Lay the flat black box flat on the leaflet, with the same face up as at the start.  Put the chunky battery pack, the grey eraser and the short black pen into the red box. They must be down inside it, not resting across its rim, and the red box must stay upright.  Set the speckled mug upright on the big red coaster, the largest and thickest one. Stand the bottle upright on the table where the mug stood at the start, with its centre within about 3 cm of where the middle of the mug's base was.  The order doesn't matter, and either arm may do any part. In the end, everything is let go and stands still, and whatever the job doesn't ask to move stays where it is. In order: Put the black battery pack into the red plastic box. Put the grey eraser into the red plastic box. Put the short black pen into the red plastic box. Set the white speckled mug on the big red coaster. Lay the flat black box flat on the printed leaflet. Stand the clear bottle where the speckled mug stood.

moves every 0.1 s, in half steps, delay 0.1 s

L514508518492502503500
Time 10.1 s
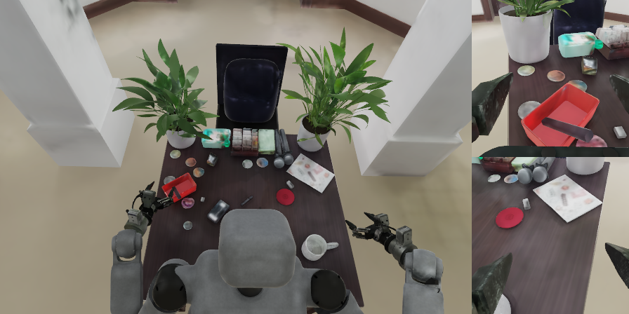C556 R623771366467557575592501540089e621735222 L429772399524526594597501475088e417782246

L529516539484502504500
L540514552482504504494e406474574
L541514554482504504494e372426572
L538524550481506506493
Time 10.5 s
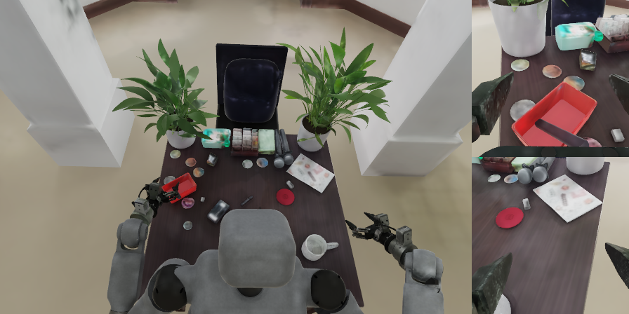C556 R623771366467557575592501540089e621735222 L436775408524537590597499474084e403777258

L538528550481506506500
L536526550481504506495e404404606
L536526550479504509500e419400615
L535526552479504509494
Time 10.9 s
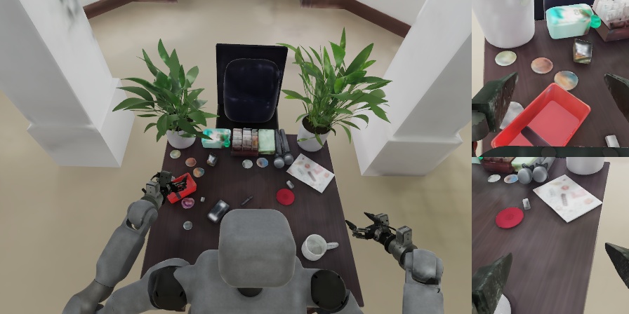C556 R623771366467557575592501540089e621735222 L444780417525551582596499471078e384760278

L533524552481504508500
L533520554483504506494e476428616
L531520555483504506500e486426615
L529522557481502508495
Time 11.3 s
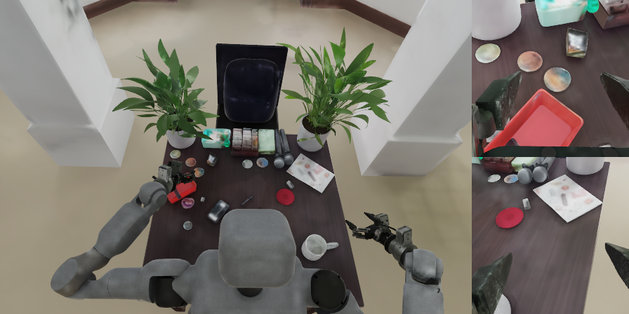C556 R623771366467557575592501540089e621735222 L451785427526562574595498469072e378746300

L529524559481502508500e506428618
L533524560479504509495e517422621
L530524563479504509500e527416620
L526522565481502510500
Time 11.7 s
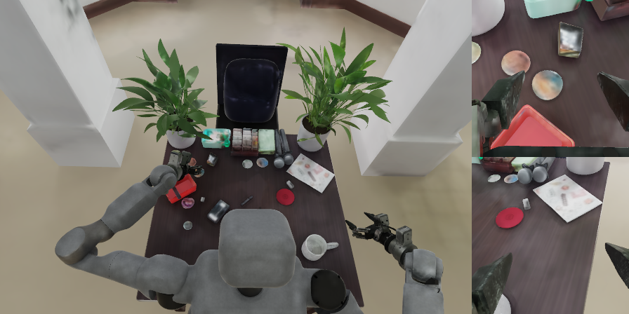C556 R623771366467557575592501540089e621735222 L460790436526573563594496466067e380733321

L522522562481500510500
L523528554481502508500e550418595
L521526556483502508500
L517528556483500508500
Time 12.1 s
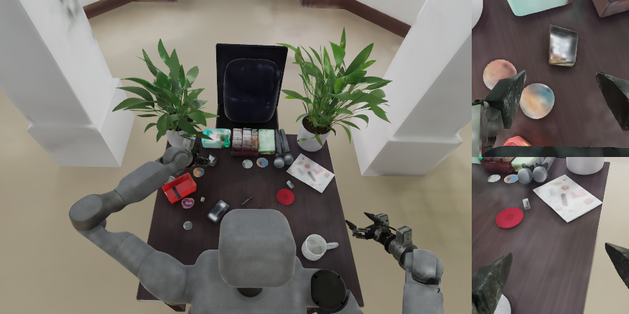C556 R623771366467557575592501540089e621735222 L466795446523582552593496465066e390718341

L521530554481502508500e583418583
L504518536489500505500e559430551
L494514535493498507500
L504524530489500505500
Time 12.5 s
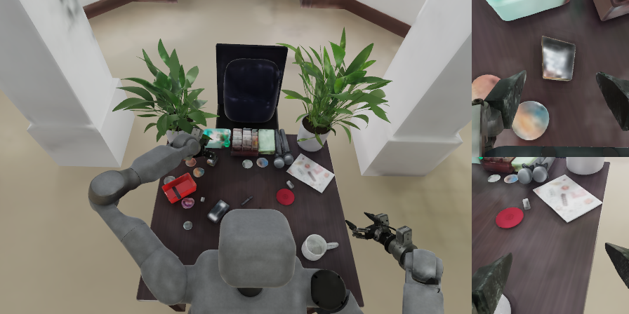C556 R623771366467557575592501540089e621735222 L470800454521588543593495464066e403706354

L519524528488502503500e570458546
L499512522495500505500
L490510519
L497516512
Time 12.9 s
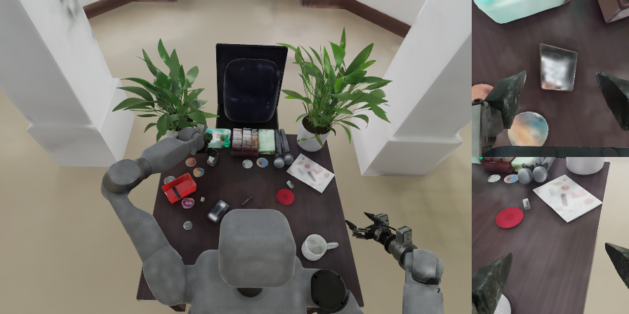C556 R623771366467557575592501540089e621735222 L472803458520590538593495463066e412701360

L505520507e532476514
L505520507e538468516
L497512510
L495510511
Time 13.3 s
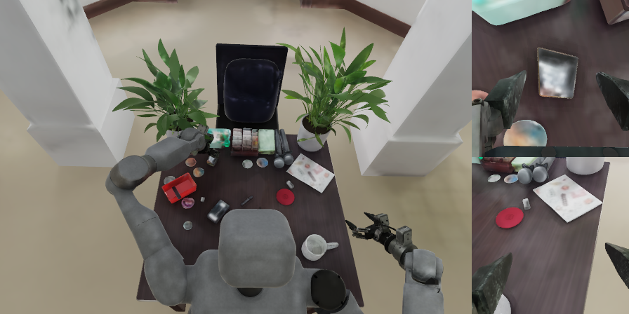C556 R623771366467557575592501540089e621735222 L474807459520590538593495463066e417698363

L501512508e527484511
L502514504e532478512
L497506504
L495500505
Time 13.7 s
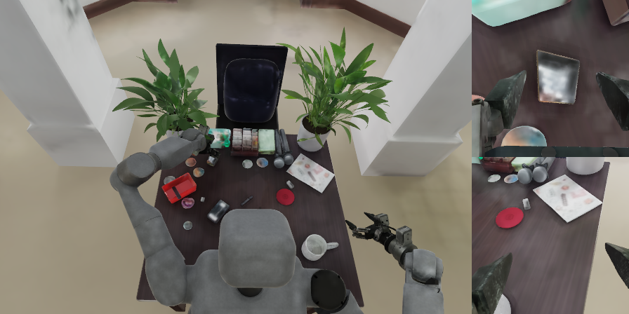C556 R623771366467557575592501540089e621735222 L474809460520590538593495463066e420696364

hold
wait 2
L502510500500500500505
L504522498500500500505
L503522496
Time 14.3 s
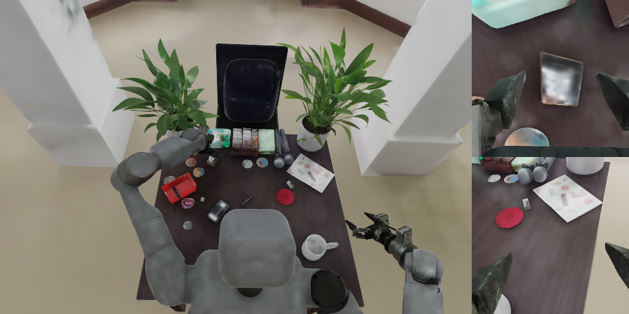C556 R623771366467557575592501540089e621735222 L475810460520590538593495463070e422696365

L500522496e523490509
L500520500e527486509
L494518501
L492516501
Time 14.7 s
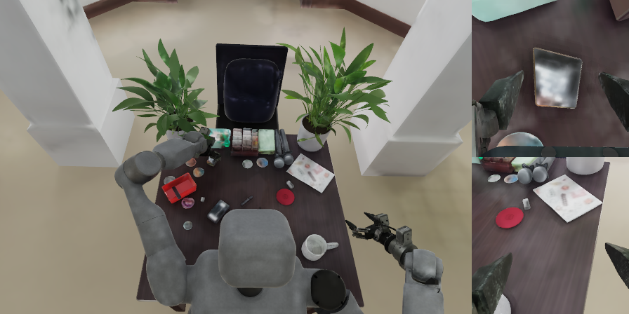C556 R623771366467557575592501540089e621735222 L475814460520590538593495463071e425695366

L498518500
L500520498e519496508
L500518498e523492507
L496508500498500502460
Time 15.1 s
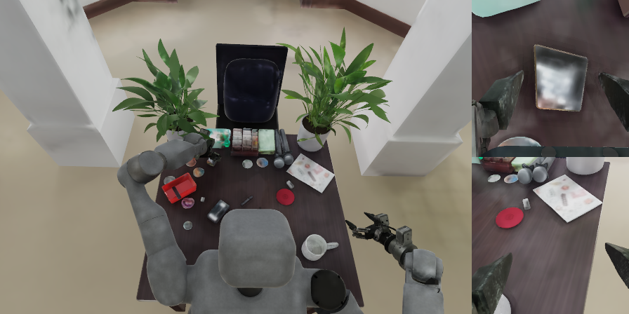C556 R623771366467557575592501540089e621735222 L475817460520590538593495463071e426696367

L494500503500500500460
L498498502500500500460
L498500498500500500460e506494501
L498500498500500500460
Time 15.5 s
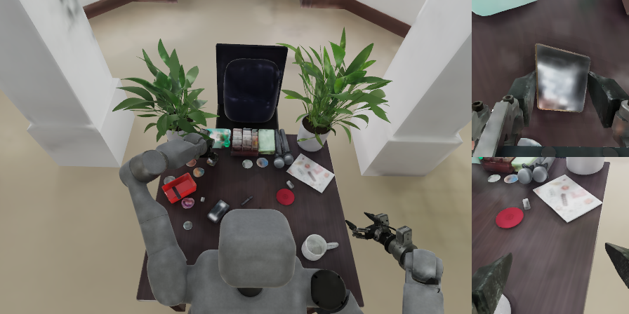C556 R623771366467557575592501540089e621735222 L475817460520590538593494464045e428695367

L498500500500500502460
hold
L499476494500496500490
L497454490500490498490
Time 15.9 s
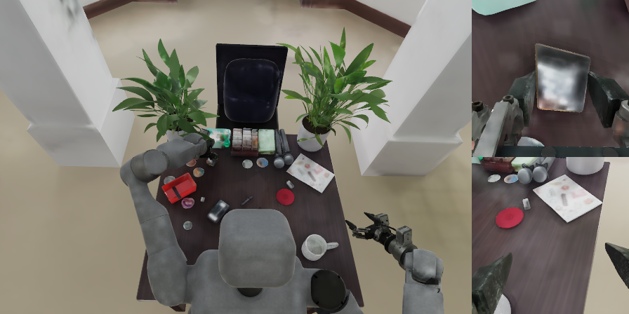C556 R623771366467557575592501540089e621735222 L475817460519591538593495464045e428693367

L484440482500478496490
L476444471498468496490
L471454459496466497490
L472456455498466496490
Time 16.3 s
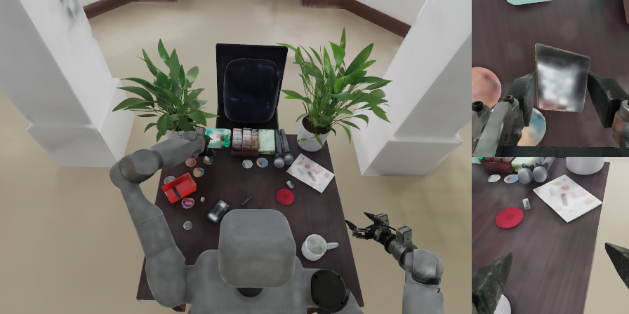C556 R623771366467557575592501540089e621735222 L470806454513591539599492485045e423686361

L466460454498466498490
L468464451498466498490
L464470452498464498490e435508460
L462472448496464497490e423526459
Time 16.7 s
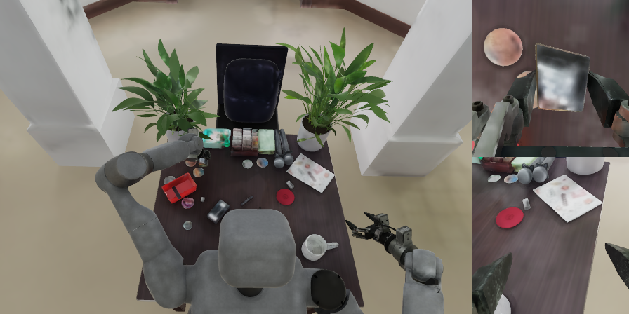C556 R623771366467557575592501540089e621735222 L461798445503591540599492511045e414682353

L471478447497464492490
L471480447497466494490
L469488443495466495490e419586461
L471494445495466495490
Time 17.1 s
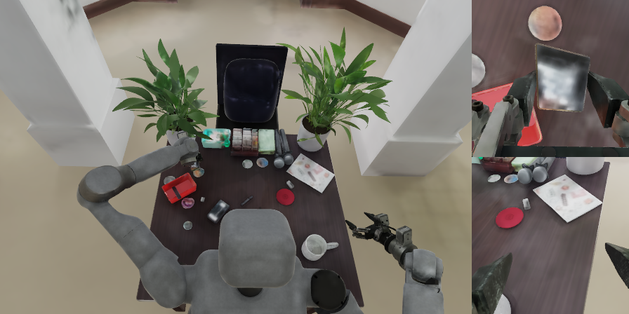C556 R623771366467557575592501540089e621735222 L454794437496592539594490534045e401690346

L475504447497466494490
L471514445497466494490
L471534447495466495490
L474544455496464497490e480552488
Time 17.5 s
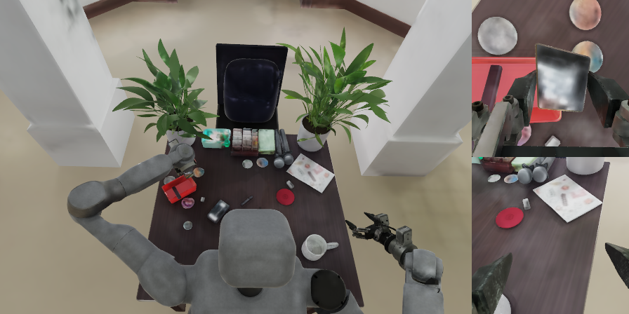C556 R623771366467557575592501540089e621735222 L445796426488593535579488560045e391704340

L484554466496470497490e490552499
L495552478498478496490
L496544484498482498490
L499524492498490498490e498532504
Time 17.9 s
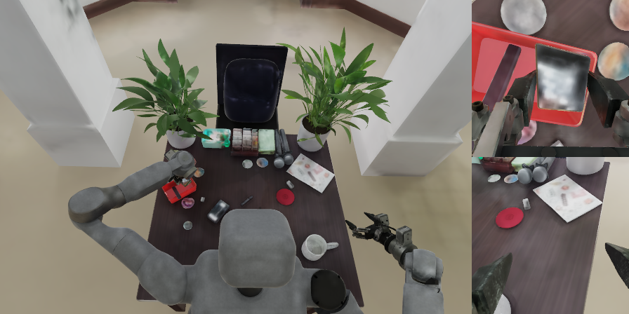C556 R623771366467557575592501540089e621735222 L443804421484594531568487572045e389711339

L500522496e496538500
L500524498
L500526496
L500520498
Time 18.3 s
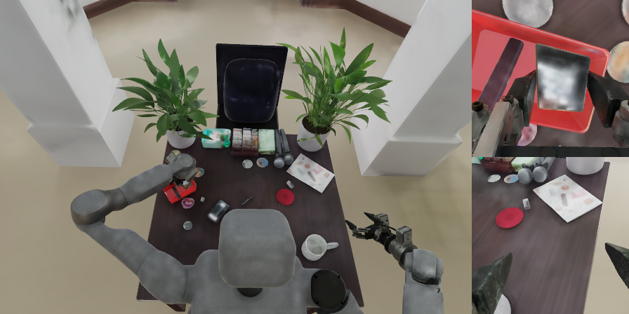C556 R623771366467557575592501540089e621735222 L443809421484594530566487574045e388717339

L498518498e500526500
L498520498e500530500
L500520496
L500516498
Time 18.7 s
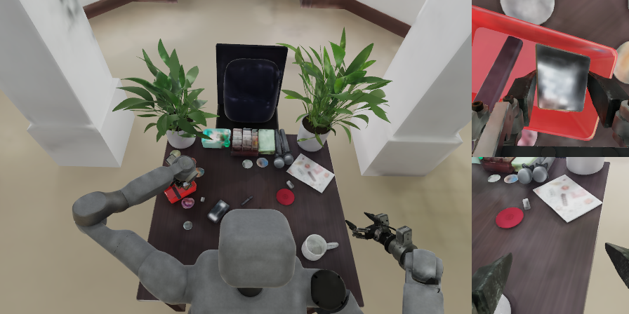C556 R623771366467557575592501540089e621735222 L443812420484594530566488574045e388720339

L500508500
L500504500
hold
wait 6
L500500500500500500514
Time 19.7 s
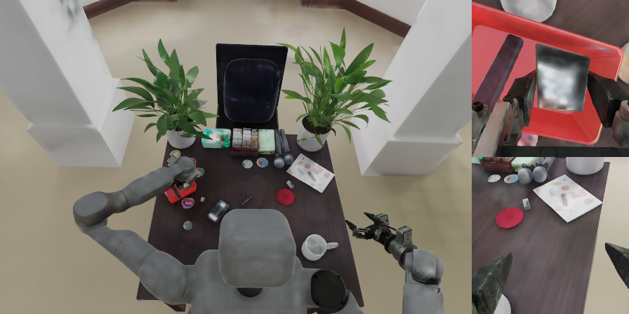C556 R623771366467557575592501540089e621735222 L443813420484594530566488574045e388720340

L500500500500500500507
L504472500500502500506
L508442499500504502500
L533436506506514501500e500500500
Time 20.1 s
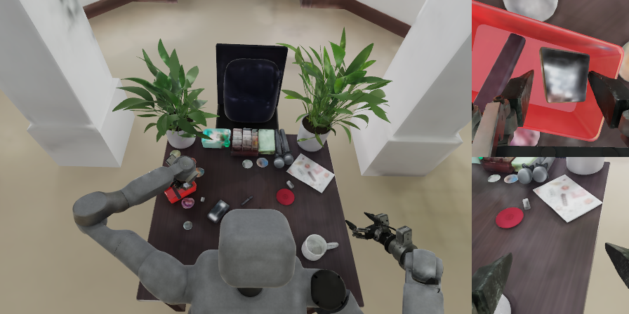C556 R623771366467557575592501540089e621735222 L443809420484594529566489574052e388720340

L555452507508524501500e503508506
L568476498506528501500
L570480500506528501500
L573482501508528501500
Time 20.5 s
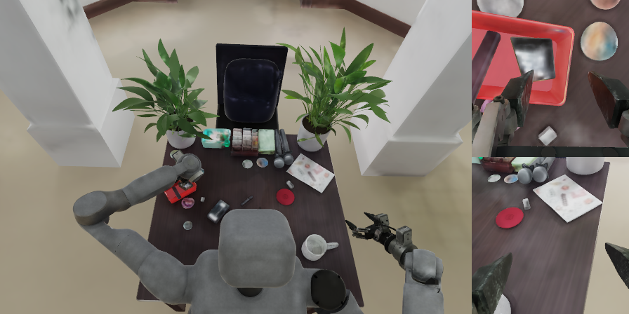C556 R623771366467557575592501540089e621735222 L455802421488593536578486561052e390720342

L571482506508528503500
L573486501508528503500
L571488502508528503500
L570492500506528503500e519510524
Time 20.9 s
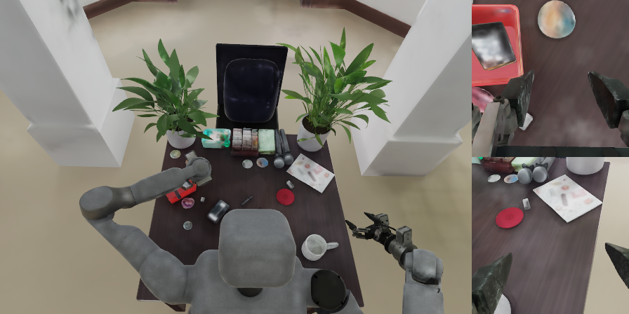C556 R623771366467557575592501540089e621735222 L469800422494590543588484544052e394720347

L571492502506528503500e521512524
L572494499506528501500
L572494499506528501500
L573496501506528501505
